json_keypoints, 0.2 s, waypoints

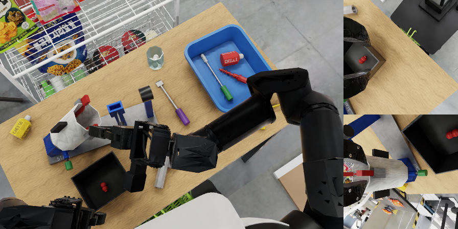R 489 22 180, 71 41 -57, 20 66 72, 30. L 309 161 117, 10 -11 -99, 73 68 0, 44. Camera 137 6 1077, 28 -19 -94, -57 -82 0
{"right": {"points": [404.2, -27.3, 248.9, 484.4, 5.6, 162.2, 494.2, 39.0, 198.5]}, "left": {"points": [297.0, 174.1, 235.7, 332.5, 183.0, 117.0, 285.4, 139.2, 117.0]}}

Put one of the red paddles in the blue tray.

{"right": {"points": [405.9, -25.5, 247.8, 488.9, 17.6, 172.0, 492.9, 30.9, 186.5]}, "left": {"points": [296.9, 174.1, 235.7, 332.9, 183.4, 117.0, 285.0, 138.9, 117.0]}}
